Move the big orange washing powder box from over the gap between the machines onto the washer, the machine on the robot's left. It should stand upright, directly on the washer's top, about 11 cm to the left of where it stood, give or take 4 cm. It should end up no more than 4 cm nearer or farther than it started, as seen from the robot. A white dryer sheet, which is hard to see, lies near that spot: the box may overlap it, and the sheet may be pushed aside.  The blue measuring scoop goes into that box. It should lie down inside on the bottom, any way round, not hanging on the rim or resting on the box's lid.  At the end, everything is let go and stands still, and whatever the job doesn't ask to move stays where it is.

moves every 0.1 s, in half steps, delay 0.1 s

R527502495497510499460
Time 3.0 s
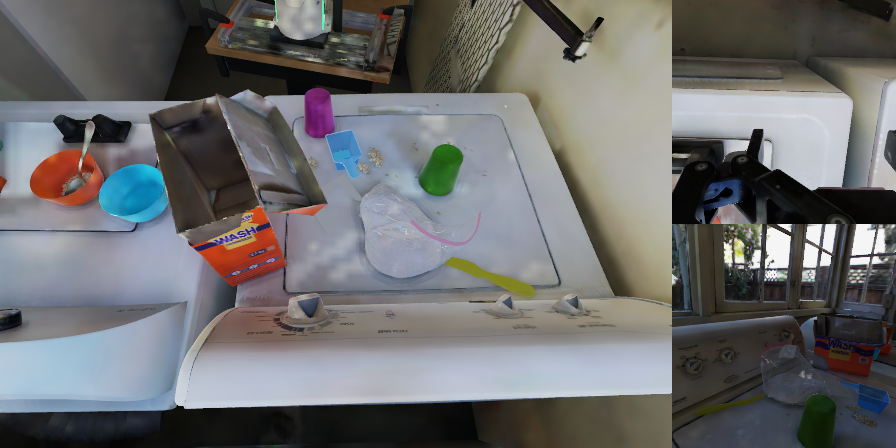C562 R409581412505600506600495504089e469480505

R555504487494518501460
R584506480491528501460
R604506477488532503460
R609502479485534502464
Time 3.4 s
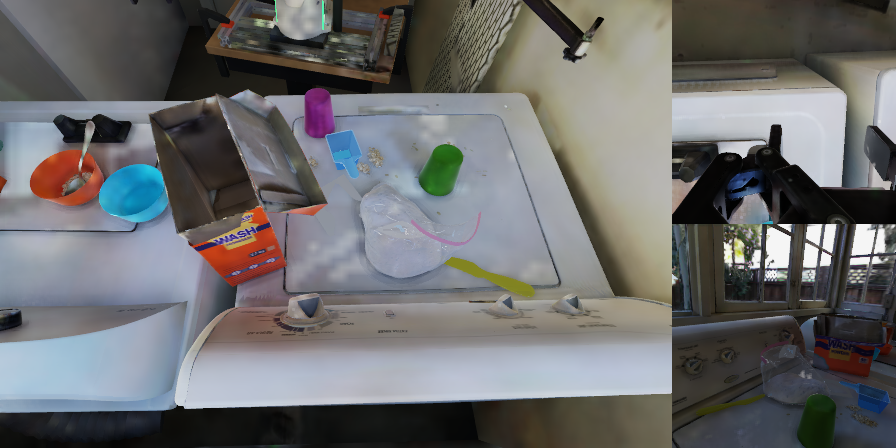C562 R415583410505600505600495496060e470480505

R582498488485526502474
R582498491485526502484
R584500490484530501495
R596502487484534501500
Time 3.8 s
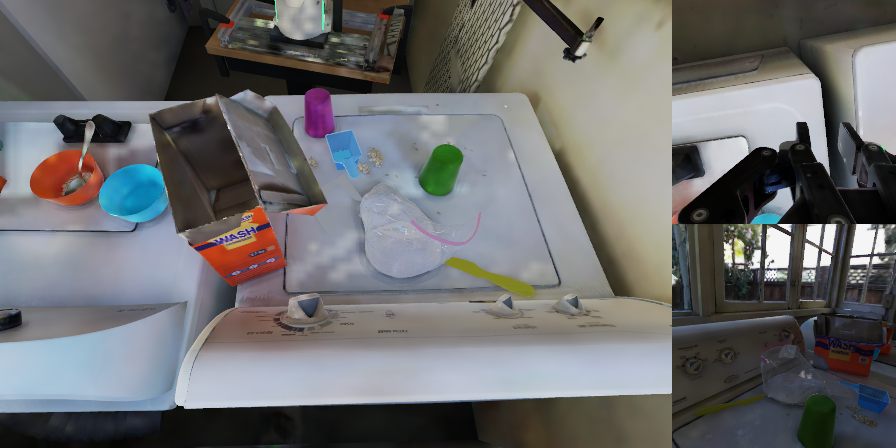C562 R428584407504600500598497482028e473480510

R579500490487526501500
R582500488487526501500
R584500487485530502500
R594502484484534501500
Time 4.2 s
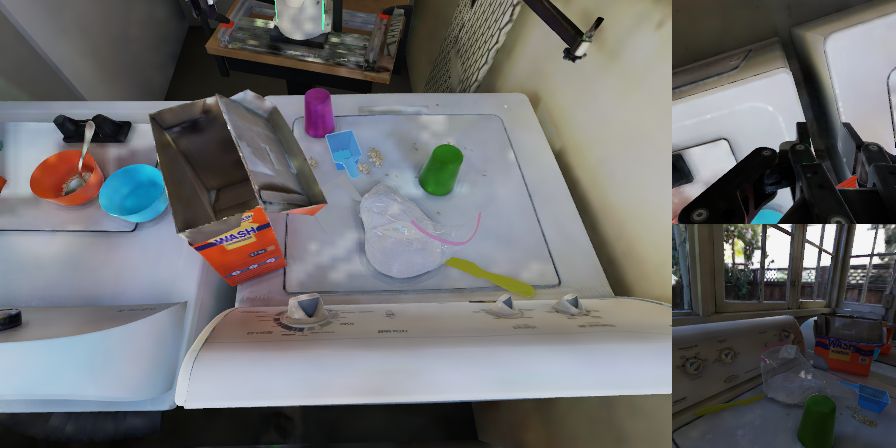C562 R440585404502600496595497470028e476481514

R576502490487526501500
R579502490487526501500
R581500489487530501500
R593502486485534502500
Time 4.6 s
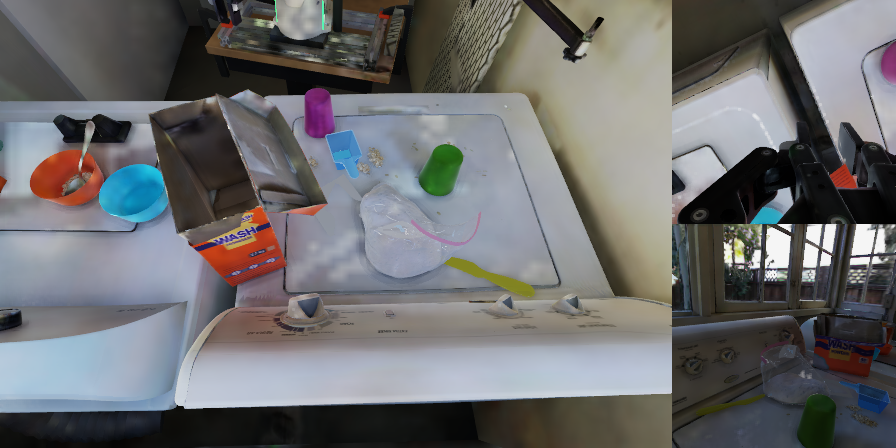C562 R451586402500600491590496457028e478482517

R575500491487526501500
R577502492487526501500
R578502489486530500500
R589502487486534500500
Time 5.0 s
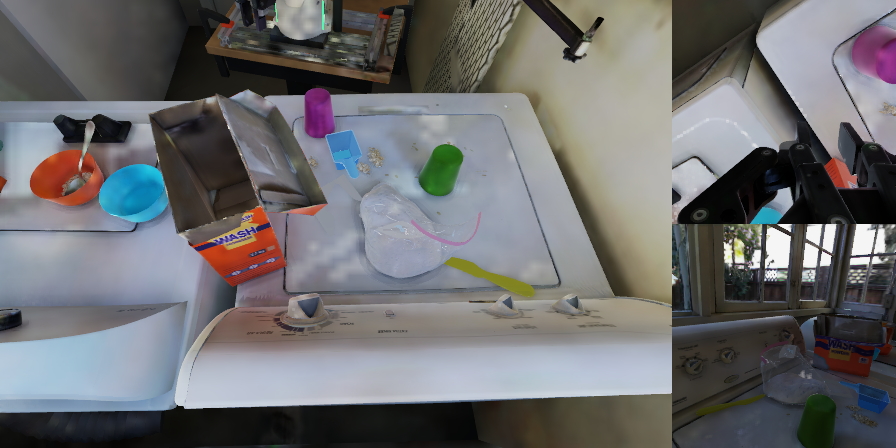C562 R463586399497599486584495446028e481482519

R570502491488526500500
R575502491488524500500
R575502488488524500500
R588504485488526500500
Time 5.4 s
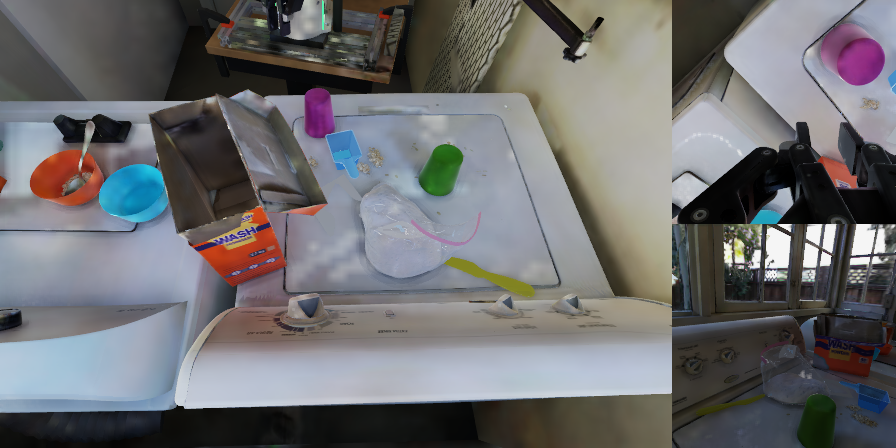C562 R476587396494598482575493435028e484483520

R571504489491520501500
R576508485491522501500
R577512480490524499500
R587516474490528499500
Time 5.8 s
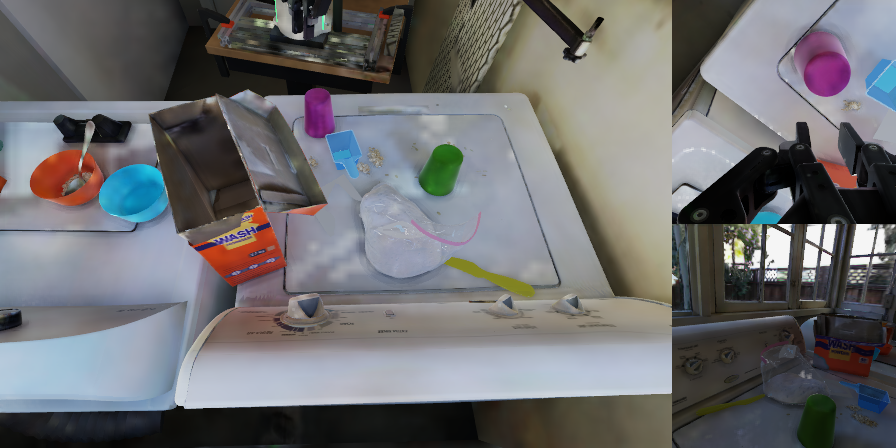C562 R486588395491597479569491428028e486483520

R572514476492522498500
R571518470492528498500
R571520463490532499500
R568522462490534499500
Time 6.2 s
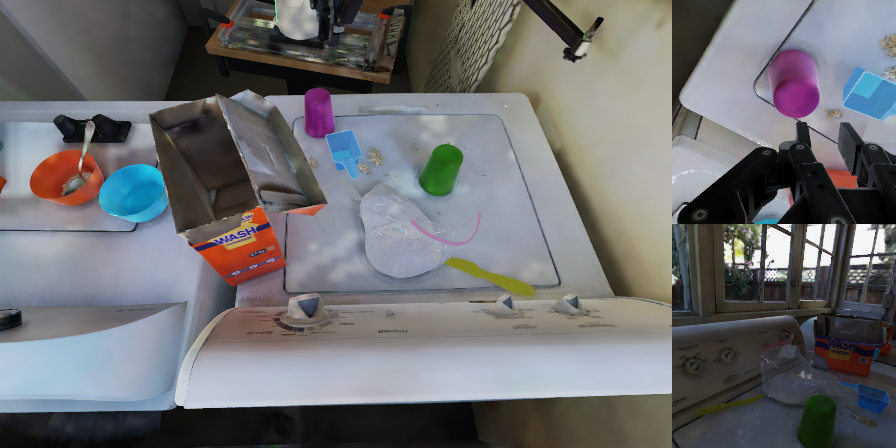C562 R498591393488596476560488421028e489483517

R566532459488538500500
R562542456487544501500
R546556452487544501500
R534564453488540500500
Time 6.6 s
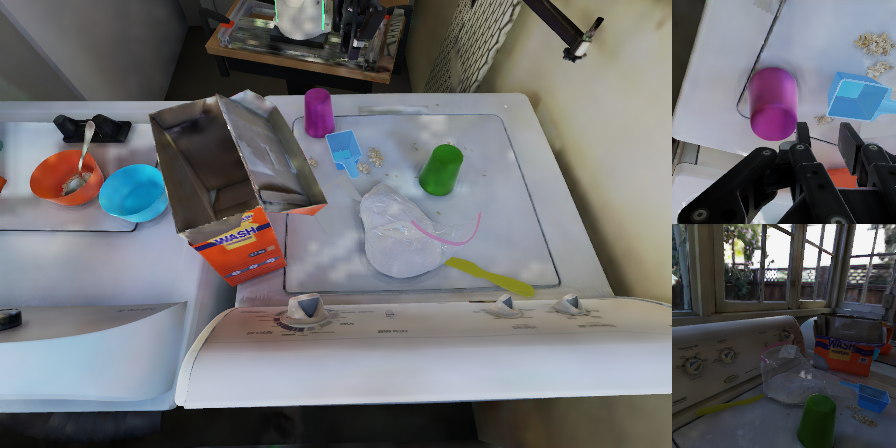C562 R507595390481594473544483412028e493483510

R523562455490534499500
R518552461492528498500
R514542465495518496500
R512534471497512495500
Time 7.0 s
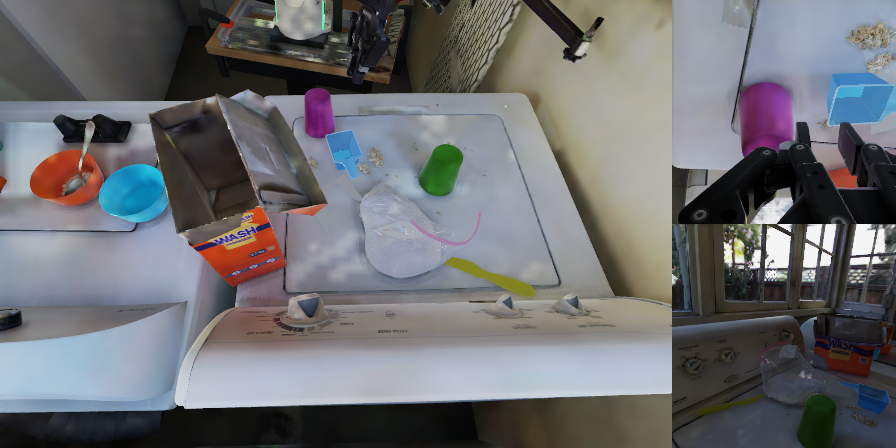C562 R510605385474592472529479406028e496482499

R509528473497508495500
R509522478497504495500
R509520480
R507518481498502497500
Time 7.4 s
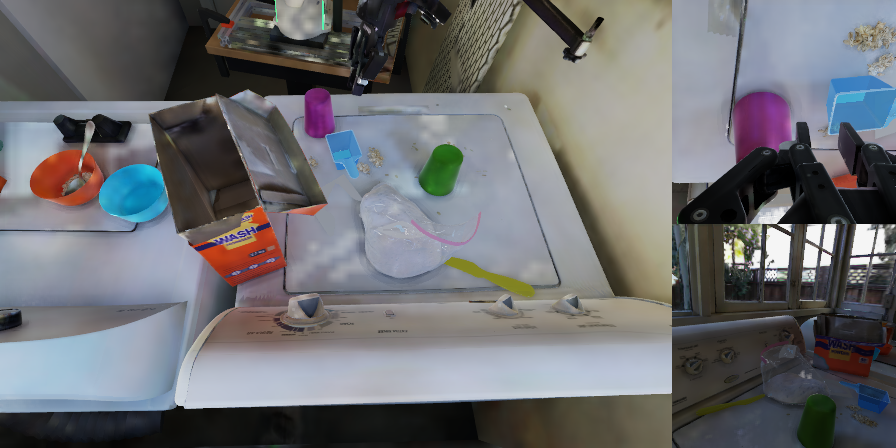C562 R510609383474592472525478406028e495482492

R507516481
R508516483
R509510485
R509504487
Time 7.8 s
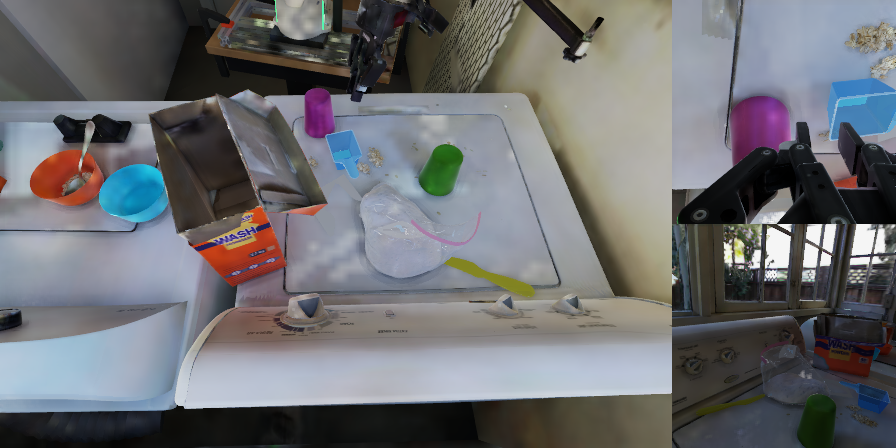C562 R509612382474592472524478406028e493482488

R509500487
R509496487
R507496489
R508496490
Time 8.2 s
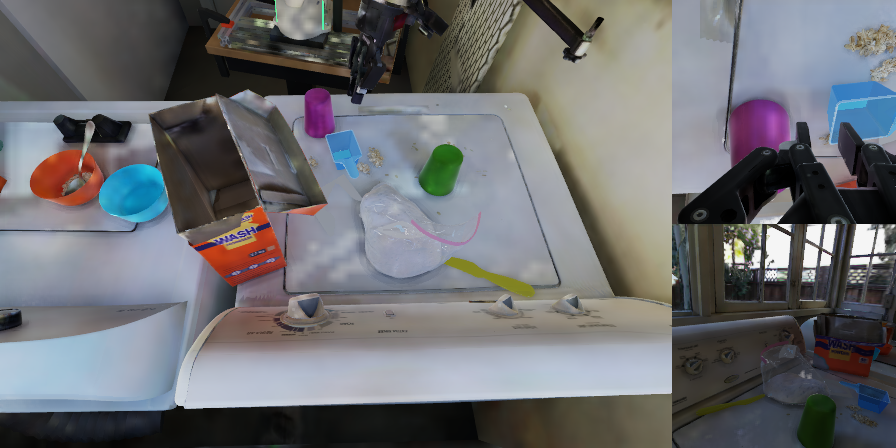C562 R510613382474593472524478405028e492482486

R505498492
R504498495
hold
hold
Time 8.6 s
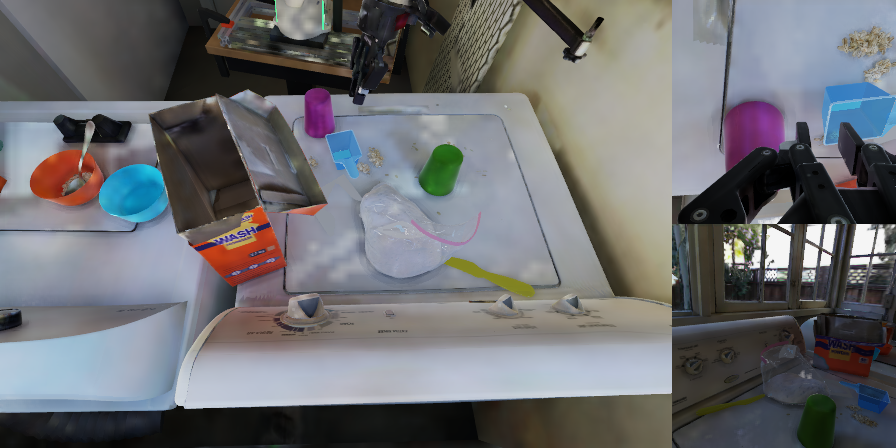C562 R510612381475592471524477406028e491482486

hold
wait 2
R490516488
R486520478
R485530476
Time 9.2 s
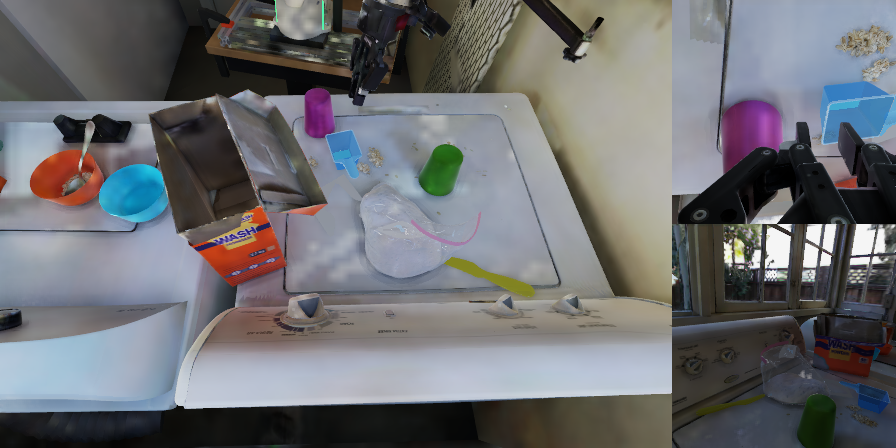C562 R510613380474592470525476406028e491482484

R483536468503502493500e544518468
R481538462e581526478
R478540469
R474546474499498510500
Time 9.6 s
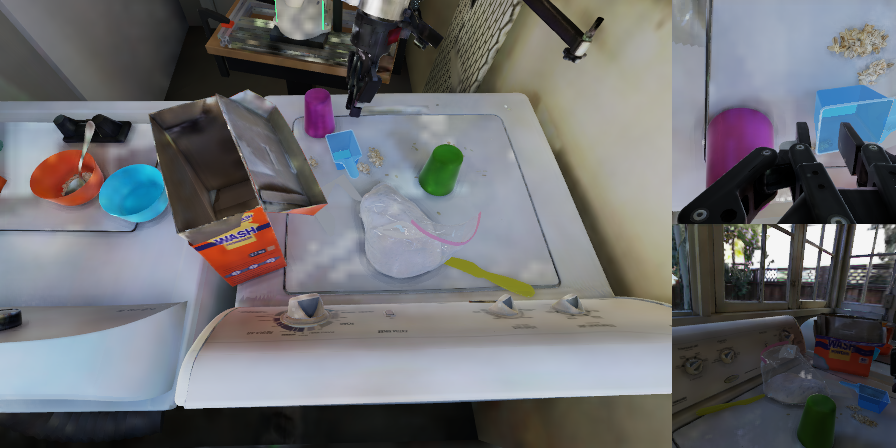C562 R509617376479593471522476406028e490483478

R476546480500498512500
R478544481500498512500
R480532484501498509500
R483528485500498507500
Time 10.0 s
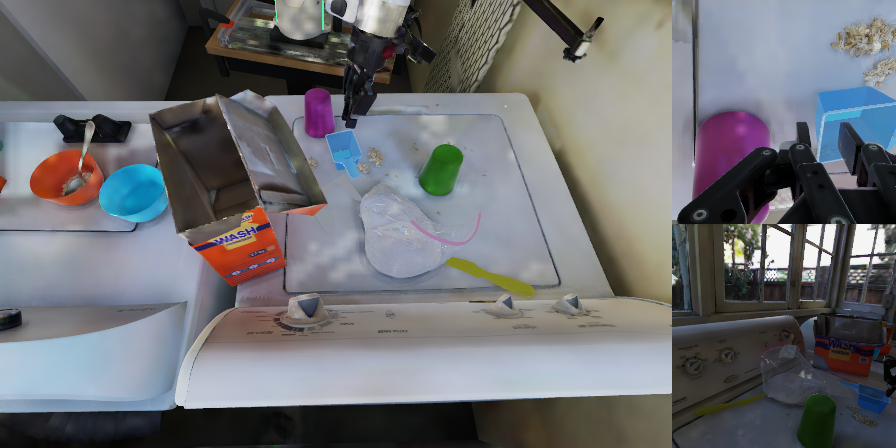C562 R506623373477593471523476406028e499486476

R484524486501498506500
R485526488
R485526488
R485528488
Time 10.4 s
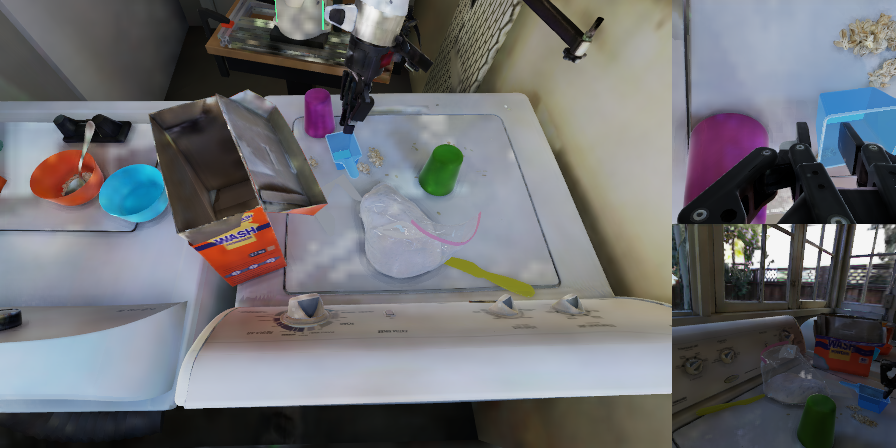C562 R506625372477593471523476406028e501488474

R486524490
R487520491
R490516492
R491512494
